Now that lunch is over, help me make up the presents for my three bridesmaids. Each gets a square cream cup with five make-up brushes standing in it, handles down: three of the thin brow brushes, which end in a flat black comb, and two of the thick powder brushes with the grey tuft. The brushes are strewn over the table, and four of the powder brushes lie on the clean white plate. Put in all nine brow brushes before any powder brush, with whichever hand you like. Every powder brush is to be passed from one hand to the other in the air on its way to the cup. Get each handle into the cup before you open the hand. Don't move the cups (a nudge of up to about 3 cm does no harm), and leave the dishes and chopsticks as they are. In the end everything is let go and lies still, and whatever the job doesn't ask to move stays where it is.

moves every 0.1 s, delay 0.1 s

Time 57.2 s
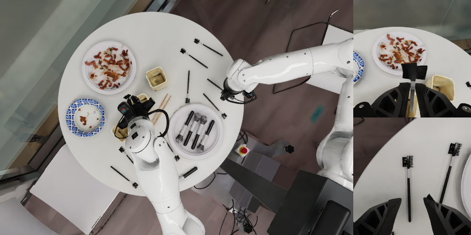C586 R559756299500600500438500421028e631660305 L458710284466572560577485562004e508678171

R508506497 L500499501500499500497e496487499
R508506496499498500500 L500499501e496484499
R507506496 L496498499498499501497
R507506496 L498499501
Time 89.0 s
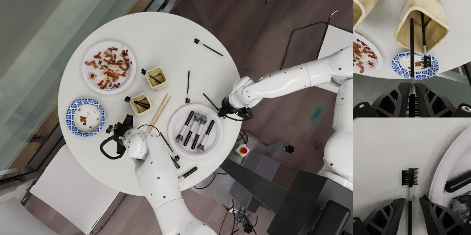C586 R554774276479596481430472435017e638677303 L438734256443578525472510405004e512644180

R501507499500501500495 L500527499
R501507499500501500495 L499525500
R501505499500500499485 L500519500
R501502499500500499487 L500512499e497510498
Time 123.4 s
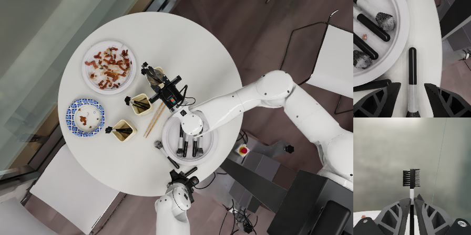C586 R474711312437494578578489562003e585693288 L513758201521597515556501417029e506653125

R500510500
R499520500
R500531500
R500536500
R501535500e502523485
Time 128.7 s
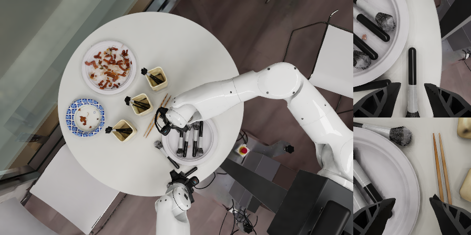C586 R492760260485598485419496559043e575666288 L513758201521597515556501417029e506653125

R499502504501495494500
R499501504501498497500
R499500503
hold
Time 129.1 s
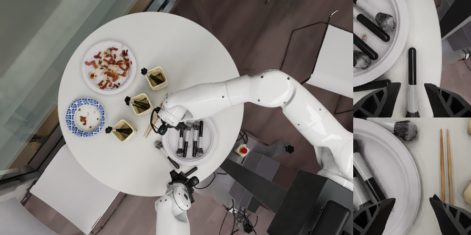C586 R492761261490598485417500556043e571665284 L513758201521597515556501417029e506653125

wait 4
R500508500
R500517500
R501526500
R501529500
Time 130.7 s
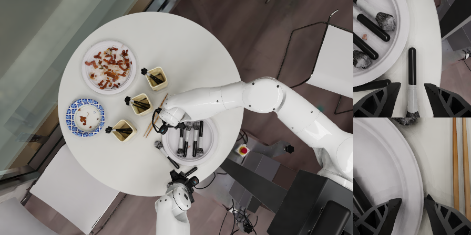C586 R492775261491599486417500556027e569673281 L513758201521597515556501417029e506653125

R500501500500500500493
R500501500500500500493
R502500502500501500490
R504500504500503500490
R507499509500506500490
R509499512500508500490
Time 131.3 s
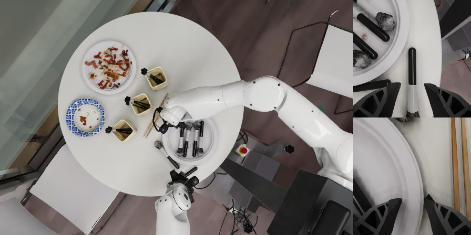C586 R494775263490599486420500560027e571673283 L513758201521597515556501417029e506653125

R513499515500510500490
R515500516500511500490
R517500516500511500490e523506518
R518500515500512500490e524507517
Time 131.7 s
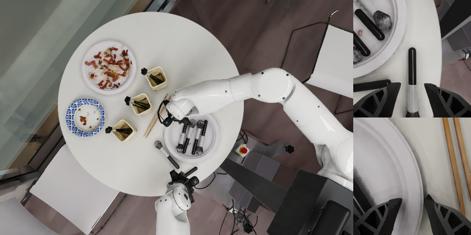C586 R500775270488599488430500572027e578673289 L513758201521597515556501417029e506653125

R517500513500511500490
R515500510500509500490
R512500507500507500490
R509501505499505500490
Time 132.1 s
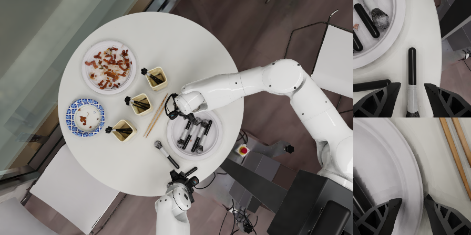C586 R506775276487599490441500581027e585675294 L513758201521597515556501417029e506653125

R506501502500503500490
R504501501
R502501500e499494501
Re498493500
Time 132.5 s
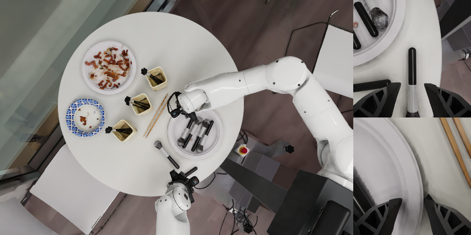C586 R507775277486599490444500583027e587675296 L513758201521597515556501417029e506653125

R501501500500500500516
R501501500500500500516
R501501499500500500511
hold
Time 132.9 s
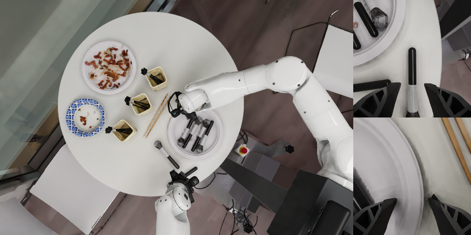C586 R507775277486599491444500583041e587673296 L513758201521597515556501417029e506653125

R500492499e498488501
R500485500e498483502
R499475502
R500469501
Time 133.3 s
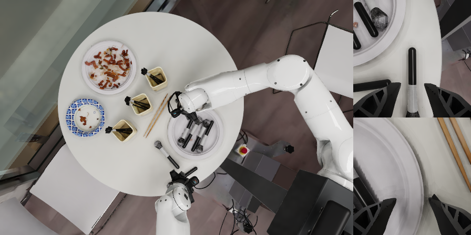C586 R508770276486599491444500583041e587668297 L513758201521597515556501417029e506653125

R498463500
R498460499
R498475499
R498491499e499491500
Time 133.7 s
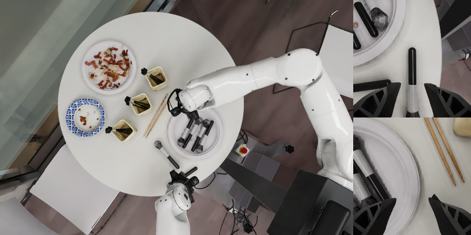C586 R507756277486599491444499583041e589662298 L513758201521597515556501417029e506653125

Re498495499
hold
hold
hold
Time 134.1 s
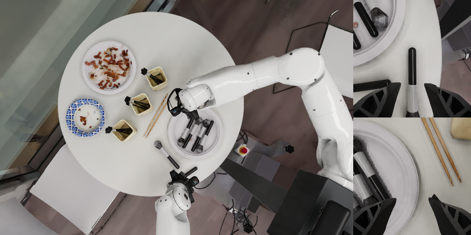C586 R508756277486599491444500583041e589660298 L513758201521597515556501417029e506653126

R499497499 L501508500
R499494499 L502516500
R500492500 L503526500
R500491500e497485498 L504531500
R500490500498500500500e497482497 L504528500
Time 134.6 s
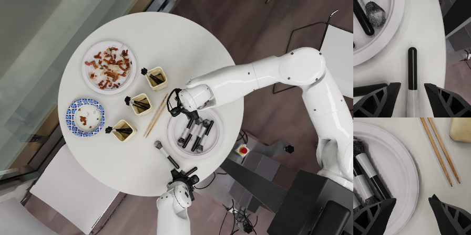C586 R507753276486598490444501583041e589658298 L514767202521597515556501417029e505657128

R499489501 L502523500
R500489501498500499500 L501517501
R499487500496500499500 L501514500
R498487502496500500500 L500509501
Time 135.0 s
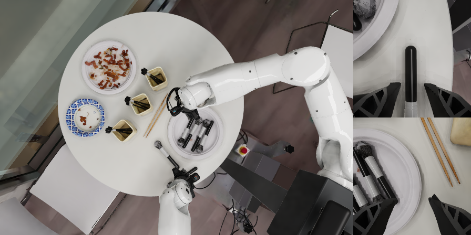C586 R507749275487598485443505582041e589653297 L515775202521597515556500417029e504661131

R498488501497500500500e498485497 L499506501
R499489501497500500500e497484496 L499503501501499500471
R499488502497500500500 L499502500501499500471
R499489502497501499500 L500501500500500500484
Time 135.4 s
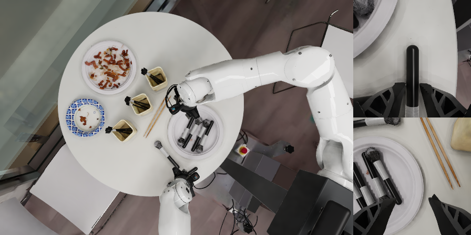C586 R507744274487597480442509581041e588649296 L515776202521597515557501418017e504662132

R498488501496501499500 L500501500500500500484
R498489500496500500500 L500501500500500500484
R498489501497500500500
R498490501497500500500e498490496 L500494501
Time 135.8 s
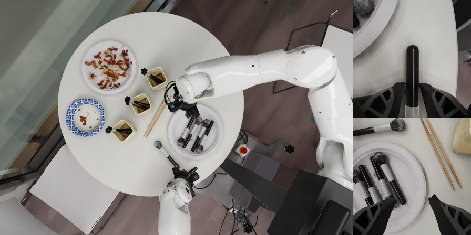C586 R507740274489596474443515581041e588647296 L515776202521597515557501418017e504661131

R497489501496500500500e497489496 L500487502
R499490501497500499500 L500479509
R498490501497500500500 L499475515
R498490500496500500500 L499476521502502503490
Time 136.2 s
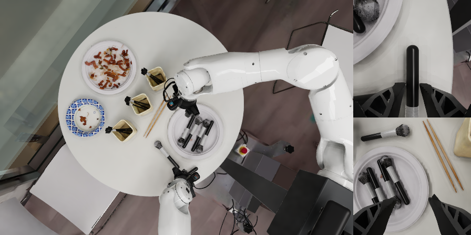C586 R506735273489594469442520579041e588644295 L515770204521597515557500418017e504659131

R498490501496501500500 L498479524504504505490
R498491500497500500500 L500482526507506508490e499496504
R498491499496500500500 L498485526508507510490e500497503
R498491500496500500500 L501486527509509511490
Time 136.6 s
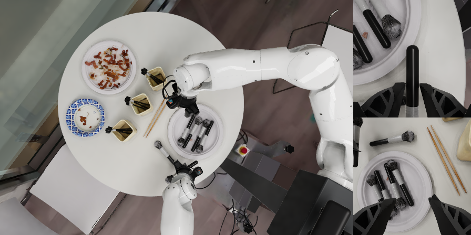C586 R506732272490592463442525578041e587644294 L515763214512597521551512415017e503656134

R498491501496500500500 L500486528510510513490
R498492500497500500500 L502487528510510513490
R498492500497500500500 L501488527510509512490
R498492499496500500500 L501488527510509512490
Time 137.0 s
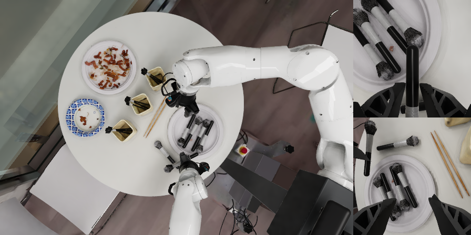C586 R506729271491590458441529576041e587644294 L514758225498594534535533412017e503655137

R497492500496500500500 L500489528510509513490
R498493499496500500500e496497497 L501490528509510513490
R498493499496500500500 L502490526509510513490
R499493501497500499500 L501490526509509513490
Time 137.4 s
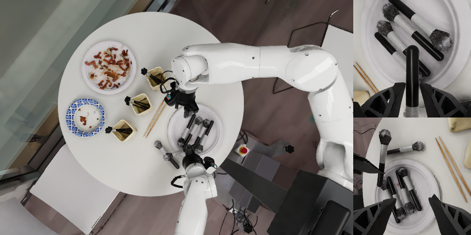C586 R505726270492588452441534573041e586643293 L513754237485586548514550415017e502655141

R498493500497501499500 L501490526509509512490
R498495499496500500500 L501490526510510512490
R498495499496500500500 L501490525509509512490
R498495500497500500500 L502490525509509512490
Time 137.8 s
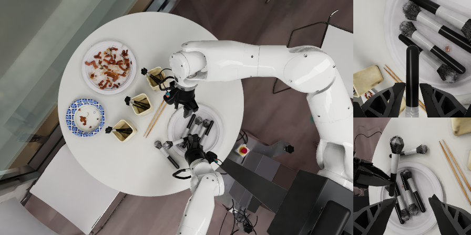C586 R505723270493585448441539571041e585644293 L513749248477575562493562422017e502655147

R498494499497500500500 L501488525509509512490
R498496499 L499494513505505508490
R498496499 L499494511505504507490
R498496498498500500500 L499492514506506508490
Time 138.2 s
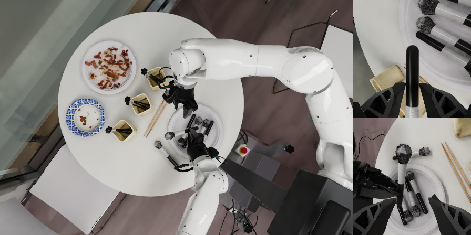C586 R504722269493584446441540570041e584644292 L513746255474565572477568430017e502655151

R498495498 L500492513506506508490
R498496497498500500500 L498493510505504507490e500504503
R498495496 L499494508504504506490
R497496497 L500495507504503505490
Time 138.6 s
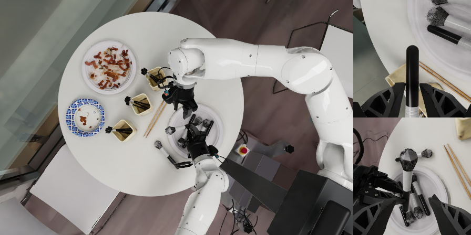C586 R504720268494582444441543569041e584644292 L513743260474557578465570438017e502655153

R498496497 L499495506503503505490
R498495496499501500500 L500497504502503504490
R498494495 L498496504503502504490
R497495495499500501500 L498496504503502504490
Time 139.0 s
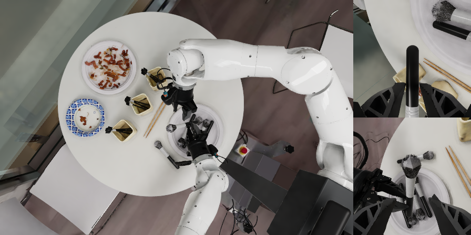C586 R504719267493582443442543569041e583644292 L513741262473552581458570442017e502656154

R498496497 L499498502502502502490
R499498499
R499498499
R499498500
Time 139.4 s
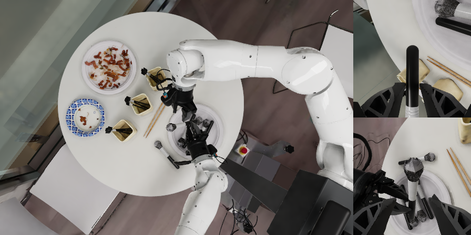C586 R503718266493581442441543568041e583644292 L513741262474550583456570444017e502656154

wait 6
R499506495
R499513491
R500522484
R499527480
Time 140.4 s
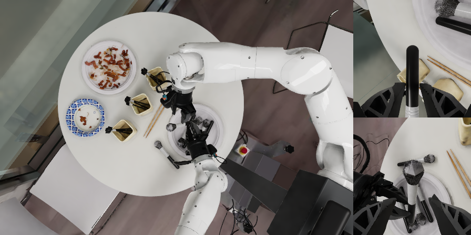C586 R502722263492582443441542569041e583645292 L513741262474550583456570444017e502656154

R500525481
R501520484
R500513490499500499492
R501509492499499499492
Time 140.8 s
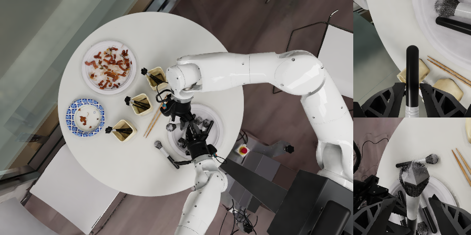C586 R502730257493581442442544568038e581648292 L513741262474550583456570444017e502656154

R500505497500500499462
R500502499500500500466
R500500499500500500481
R501500499500500500483 Le499506496
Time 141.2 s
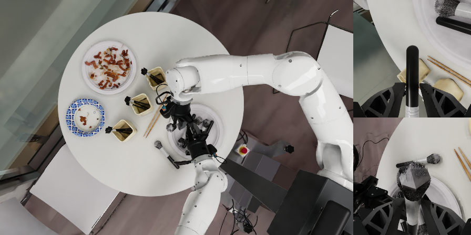C586 R502731256493581442442544568018e581649291 L513741262474550583456570444017e502656154

R501501499500500500483 Le499506496
R502501499500500499483
L500500500500499500526
R501500499 L500500500500499500526
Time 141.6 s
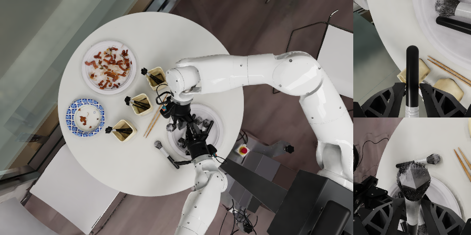C586 R502731256493581442442544569018e581649292 L513741262474550583456570444022e502657153

L501500500499500500520
hold
hold
hold
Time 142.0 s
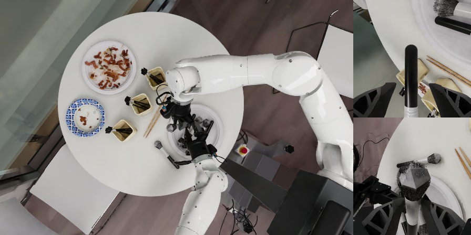C586 R502731256493581442442544568018e581649291 L513741262474550582456570443041e502657152

L503497495
L506495490
L509492481e499497483
L512490475e500495478
R497495502500501503490 L510494478500503500500
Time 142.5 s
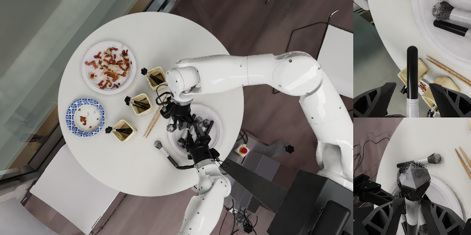C586 R502731256493581442442544569018e581649292 L516737255473550582456570443041e502655148

R494490503499503505490 L506500483499507501500
R489484507499505507490 L497510490497510501500
R486482509499505509490 L492514498497513502500
R483481512499506511490 L486515502497515503500
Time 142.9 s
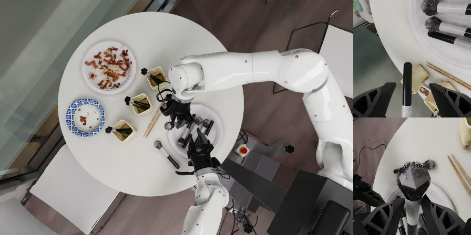C586 R498726258482580442442539572018e585649294 L518740252486552584447568450041e502653142

R481483515498507512490e517507511 L487515503496517504500
R481484516498507512490e517510511 L486513504497517504496
R481486516498508512490 L488513504497518504500
R480486516498508512490 L487513503496518504493
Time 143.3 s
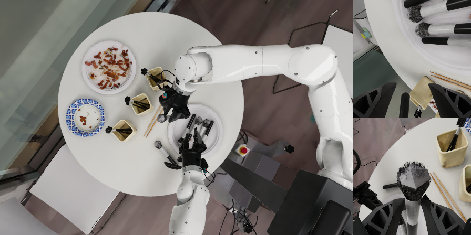C586 R489720265462574444445530578018e591651298 L515745253508555583432564464039e503651144

R480487517499508512490 L488512504496518504495
R480488517499508512490 L489511504497518504493
R481488517498507512490 L490511503496518504495
R481489518498507512490 L491512502496518503493
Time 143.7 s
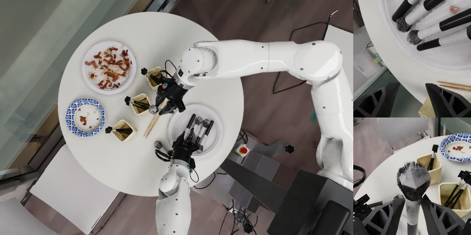C586 R481714272444564448449522583018e595654300 L513750254528560575421559482030e503651152

R480489520499508512490e508515505 L491510503497518503495e501508522
R481488519499509512490e508516504 L491511502496517504493
R480487519498508513490 L493509504496517504495
R482487516498507513490 L495507503497518504500
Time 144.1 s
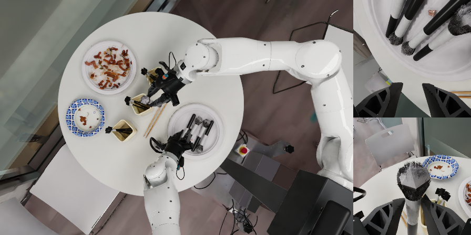C586 R472709280427551454455515588018e598659302 L512753255545565561417555502022e504653161

R484490517498508511490 L494508501497517503500
R490494511499505506490 L494506501497510502500
R492494508499504506490 L495505501498509503500
R490492510499505508490 L497505499498512502500
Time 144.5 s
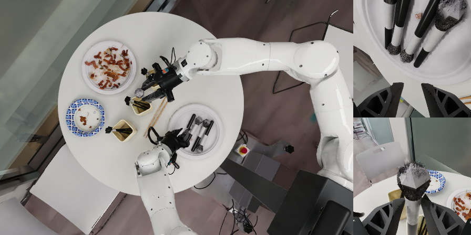C586 R466705285418540460461511591018e598661302 L511755256554569549417553517022e506657171

R492495509499505506490 L497505500498511502500
R496497505500503503490 L496504500498505502500
R497496504500502504490 L497502500498505502500
R496496504499502505490 L499502500498507501500
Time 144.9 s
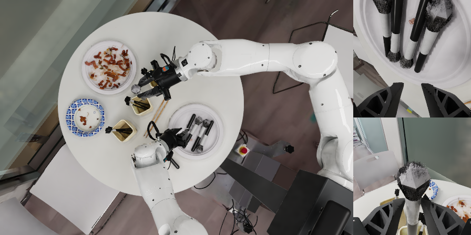C586 R464703287413534464465509593018e599663302 L511756255558571540418552526022e508660177

R496498505499502504490 L499503501499507501500
R496497506500503503490 L498504500499506502500
R497497504500502502490 L498503500499503501500
R497497502499502503490 L499502500499504501500
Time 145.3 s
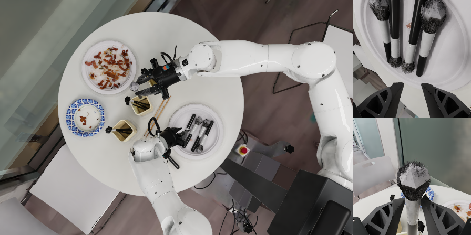C586 R463703289411530467468508594018e599664302 L511757256560572534420551532022e510662181

R497496503499503505490 L499503499499506501500
R498498502500502503490 L499502501499505501500
L498502500
L498501500
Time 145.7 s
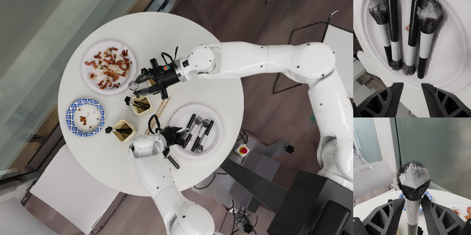C586 R462702289409526469470508595018e599665302 L511757256562573530422551536022e512665184

hold
hold
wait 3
R500510500 L502507501
R500520500 L505515502
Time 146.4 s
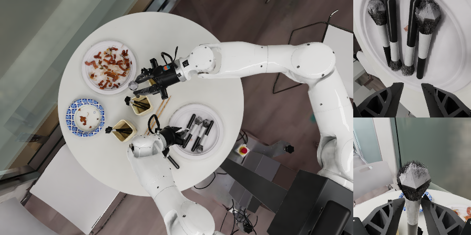C586 R461702290408526469470507595018e598666302 L510758256561573530422551536022e512666184

R501532500 L507521502
R501537500 L506522503
R501537500 L505521503
R501536500 L505517503
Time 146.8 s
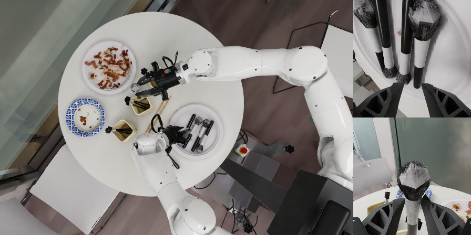C586 R461715290408526469470507595018e596672300 L513767257562573529422551536022e514672186

R501537500e494523493 L504514503
R501538500e494525492 L504512503
R500535500 L504510502
R500535501 L502509501
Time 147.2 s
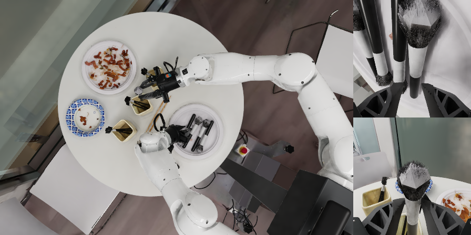C586 R462730289408526469470507595018e593679298 L515772258562573529422552536022e516677187

R500533501 L501507501
R500529501 L502505501
R501527500 L502504502
R501520500 L500503501501500500478
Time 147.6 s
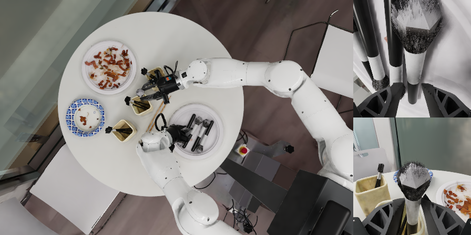C586 R461741289408526469470507595018e590685294 L516774258562573529422551536021e517680188

R501514501 L500502500500500500479
R500505501500500500525 L500501500500500501484
R500502500500500500525 L499501500500500501484
R500500499500499500519 L500501499500500500484
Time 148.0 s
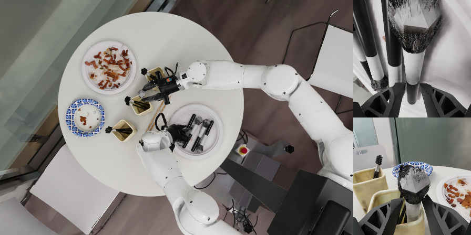C586 R462745290409526469470507595039e589688292 L516774258561573530422551536017e517680188

hold
L499494499
L499487499
R506499501 L497481500
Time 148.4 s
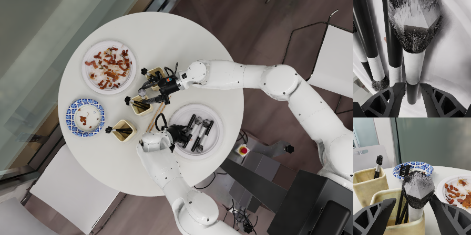C586 R462745290409526469469507595041e590687293 L516773257561574529422551536017e516677187

R512497503 L496479501
R522495503 L495480499501497499490
R528492499e533495516 L494481499501493497490
R530492494501498502500e535497514 L493481498500490495490
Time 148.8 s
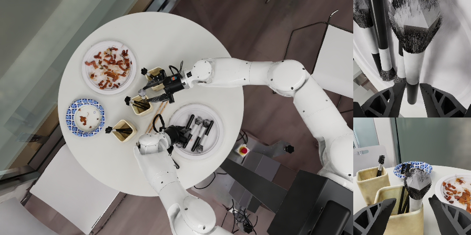C586 R470743291409527469470507595041e597685297 L513766257561572532421552532017e512670184

R528490490502498504500 L493481498501488494490
R527491485505496506500 L491482498501485494490
R526492483508494507500 L491483497501483493490
R523495481509493508500 L492483497501483492490
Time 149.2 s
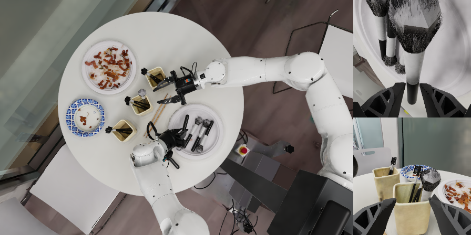C586 R481739287408521466465496594041e608683301 L509760255558567546420559515017e507664175

R521494481510493509500 L491483496501483492490
R519496480510493509500 L490483497501483492490
R518496480510493510500 L490484497501484492490
R516496479511493510500 L490484497501484493490
